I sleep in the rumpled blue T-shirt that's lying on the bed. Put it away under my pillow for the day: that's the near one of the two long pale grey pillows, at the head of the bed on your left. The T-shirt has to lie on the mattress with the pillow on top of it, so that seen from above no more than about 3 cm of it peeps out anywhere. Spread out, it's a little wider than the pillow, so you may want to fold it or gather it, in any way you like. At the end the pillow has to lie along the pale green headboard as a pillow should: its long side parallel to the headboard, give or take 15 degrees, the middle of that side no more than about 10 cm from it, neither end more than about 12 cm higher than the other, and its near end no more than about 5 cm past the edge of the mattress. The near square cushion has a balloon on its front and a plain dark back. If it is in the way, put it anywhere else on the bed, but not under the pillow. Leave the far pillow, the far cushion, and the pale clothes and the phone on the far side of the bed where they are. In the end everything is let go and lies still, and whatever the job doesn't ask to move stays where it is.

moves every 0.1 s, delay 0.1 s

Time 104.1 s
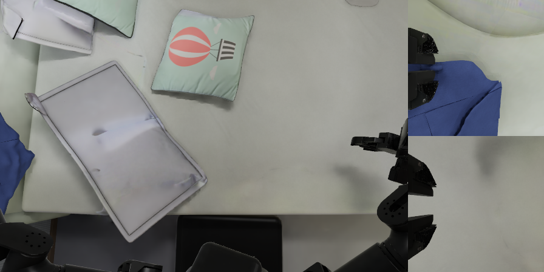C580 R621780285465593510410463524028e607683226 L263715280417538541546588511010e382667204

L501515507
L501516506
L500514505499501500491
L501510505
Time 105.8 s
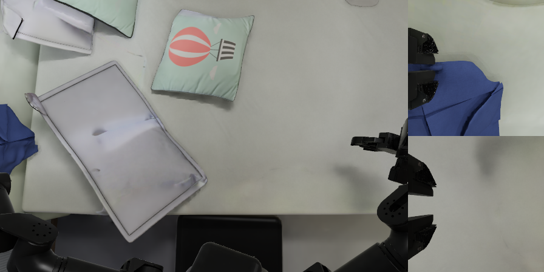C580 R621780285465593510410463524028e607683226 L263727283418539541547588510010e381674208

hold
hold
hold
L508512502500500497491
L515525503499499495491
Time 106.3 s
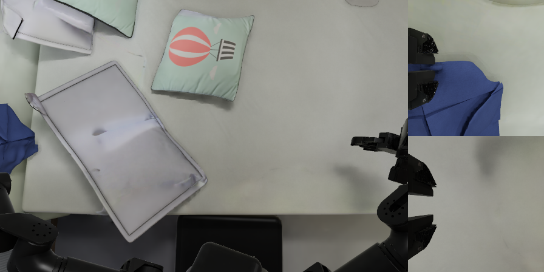C580 R621780285465593510410463524028e607683226 L263728283418539541547588510010e381674208

L519532503498498493491
L520540502498498492491
L522549499497498491491
L522553494495498491491
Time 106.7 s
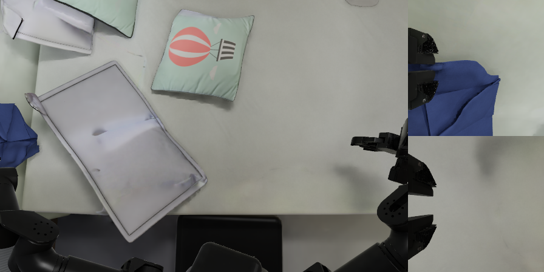C580 R621780285465593510410463524028e607683226 L270735287420543540552585512010e382674210

L518538498497498493491
L519537500498498493491
L518537499498498493491e497509500
L518537499498498493491e496511500
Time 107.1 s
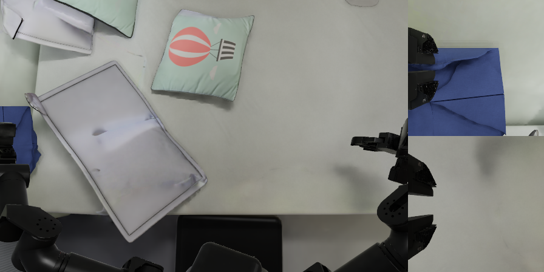C580 R621780285465593510410463524028e607683226 L278751287423553537560580510010e381677211

L519533503500498493491
L519531503500498493491
L518533501499498492491
L518533501499498492491
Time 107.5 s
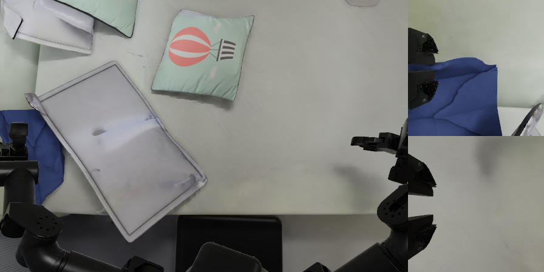C580 R621780285465593510410463524028e607683226 L285763288428560535567574512010e381681213

L516531501499498493491
L510521500499499496491
L509517500499499496491
L509517500500499496491
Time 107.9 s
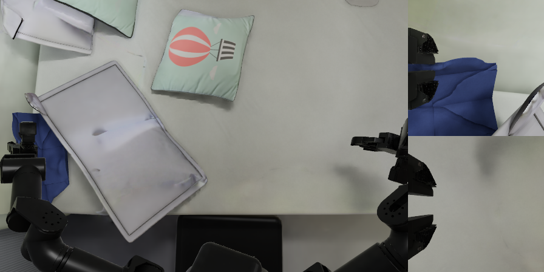C580 R621780285465593510410463524028e607683226 L290773289432565533572568513010e381684215

L509517500500499496491
L507514499500499497491
L506511499499499497491
L505510499
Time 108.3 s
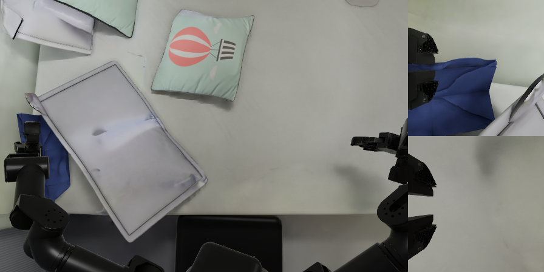C580 R621780285465593510410463524028e607683226 L293778289434568532575565514010e381686216

L505509499499499498491
L505508499
L504508499500500498491
L504508499
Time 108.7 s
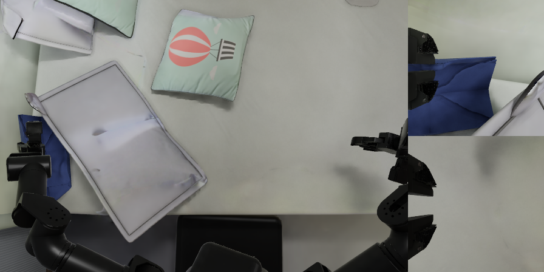C580 R621780285465593510410463524028e607683226 L295780289435570532576564514010e382687217

L503507499
L502505499
L501503498
L501502499
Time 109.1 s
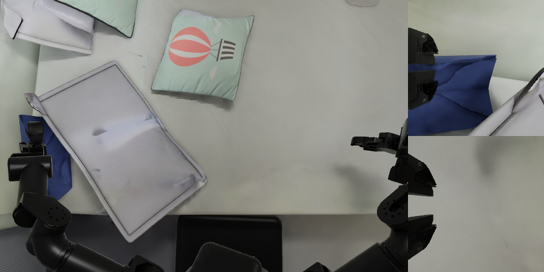C580 R621780285465593510410463524028e607683226 L295782290436570532576563514010e381688217

L501502499
L501502499
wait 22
L503514501501500496491
L506529502503500493491
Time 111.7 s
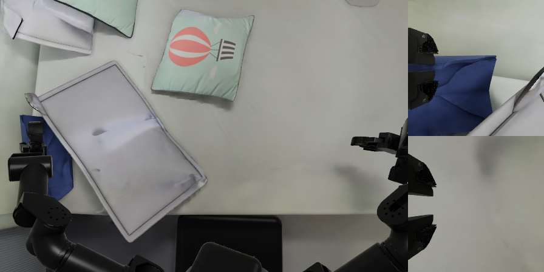C580 R621780285465593510410463524028e607683226 L296783290437571532577562514010e381689217

L506537500504500493491
L504525498502500496491
L505524499502500496491
L506530504504500494491
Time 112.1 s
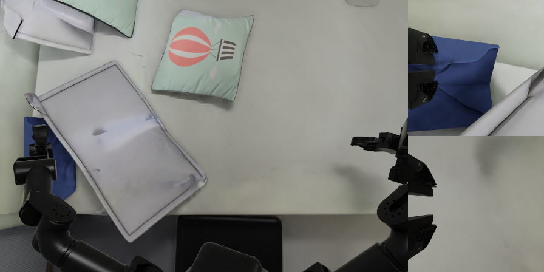C580 R621780285465593510410463524028e607683226 L299795290444575535582554517010e381696218

L507535501504500493491
L504525498503500496491
L503520499503501497491
L503519502503501497491
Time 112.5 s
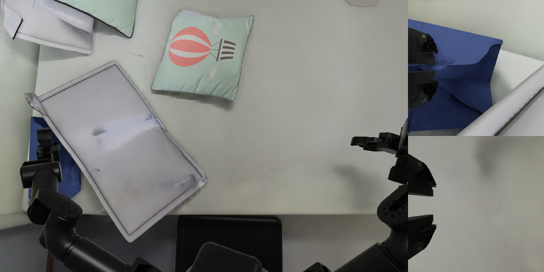C580 R621780285465593510410463524028e607683226 L301806291450577539586547519010e381703218

L503518501503500497491
L503515500502500498491
L503511501502501498491
L503509501
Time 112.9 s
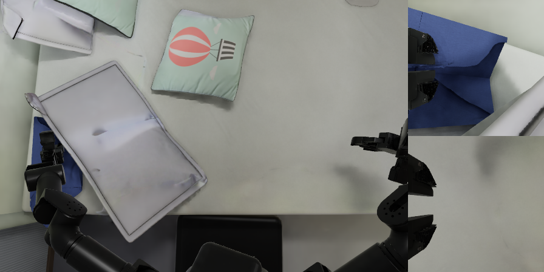C580 R621780285465593510410463524028e607683226 L302812291453577543588542520009e381709218

L502507501501500499491
L502507502501500499491
L502507503502501499491
L503507502
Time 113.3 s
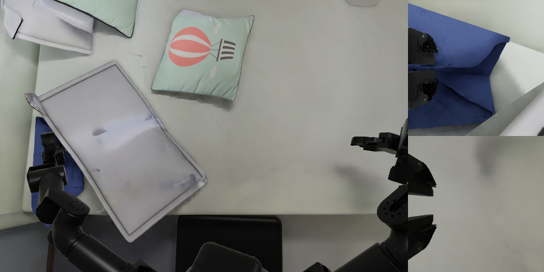C580 R621780285465593510410463524028e607683226 L303815291454577544589541521009e382712218

L502505501501501499491
L502502501
L502501501
L502501501
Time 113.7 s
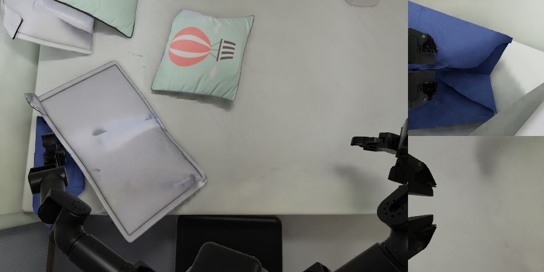C580 R621780285465593510410463524028e607683226 L303817292455577545589540521009e382713218

L501501501
L501501501
L502501501
L502500502
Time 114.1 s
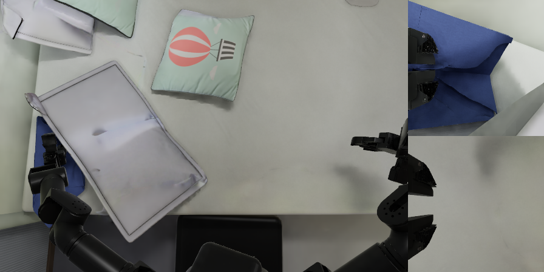C580 R621780285465593510410463524028e607683226 L303817292455577545589540521009e382713218

hold
hold
hold
hold
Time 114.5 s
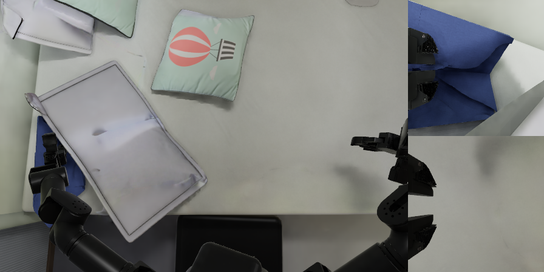C580 R621780285465593510410463524028e607683226 L303817292456577545590539521009e382714218

L499497508504500501491
L498495516507501502491
L496495517508501503491
L496496513506500503491
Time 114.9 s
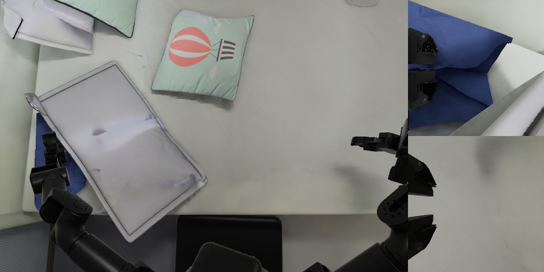C580 R621780285465593510410463524028e607683226 L304816296455574551589539522009e382715218

L497497511505500502491
L498497507503500502491
L498498505503500502491
L498497506503500501491
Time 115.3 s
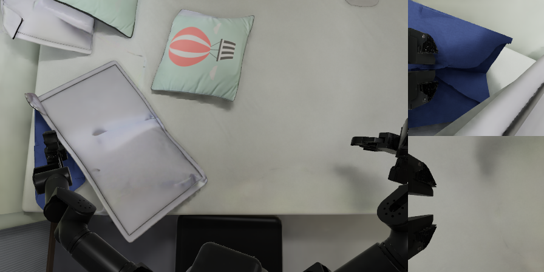C580 R621780285465593510410463524028e607683226 L303815300454569555588540524009e383718219

L497497506503500501491
L497497507503501502491
L498498507503501502491
L499498505503500501491
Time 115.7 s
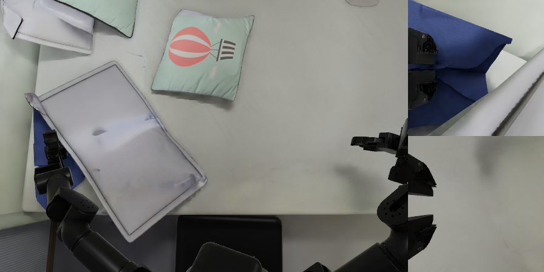C580 R621780285465593510410463524028e607683226 L302814303453566558588540525009e384720219

L499498503
L498498501
L498499500
hold
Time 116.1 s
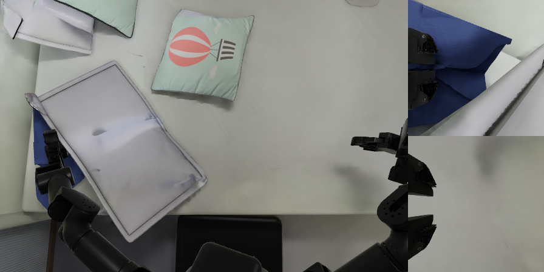C580 R621780285465593510410463524028e607683226 L302814304453565560588540526009e384721219

hold
hold
hold
hold
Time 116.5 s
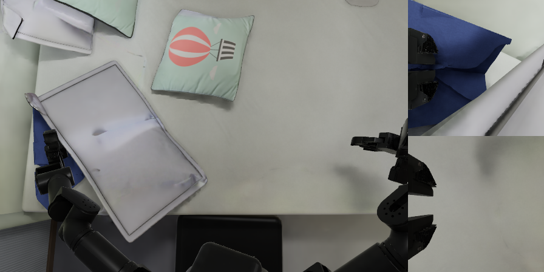C580 R621780285465593510410463524028e607683226 L302814304453565560588540526009e384722219

hold
hold
hold
hold
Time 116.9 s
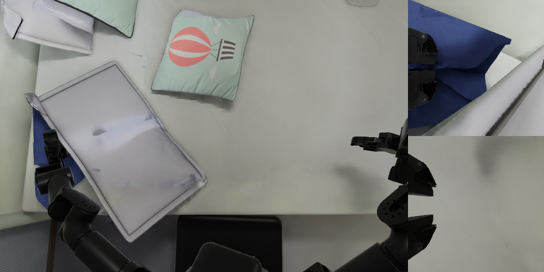C580 R621780285465593510410463524028e607683226 L302814304452565560588540526009e384722219

hold
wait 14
L500500499500500500540
L500500499500500500540
L499500499500500500538
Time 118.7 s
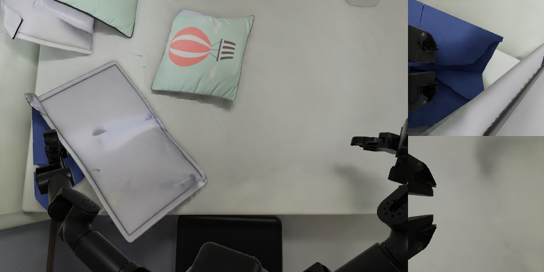C580 R621780285465593510410463524028e607683226 L303814304453565560588540526023e384722219

L498499499500500500521
L499500499500500500509
hold
hold
